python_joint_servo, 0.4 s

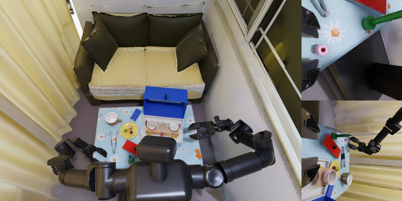R joints 70 -104 -25 -91 -68 -46 62, 330 -248 252, -4 95 -32, 100 4 1, 36. L joints -28 60 -58 -49 16 -60 -81, 235 369 32, -34 -61 -72, -87 49 -1, 44. Camera -143 45 1392, 54 -3 -84, -5 -100 1
right.servo_j([1.219, -1.812, -0.431, -1.586, -1.188, -0.794, 1.079])
right.gripper.move(0.036)
left.servo_j([-0.488, 1.047, -1.019, -0.847, 0.286, -1.050, -1.412])
left.gripper.move(0.044)

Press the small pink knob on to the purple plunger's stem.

left.servo_j([-0.472, 1.025, -1.025, -0.854, 0.243, -1.041, -1.376])
left.gripper.move(0.008)
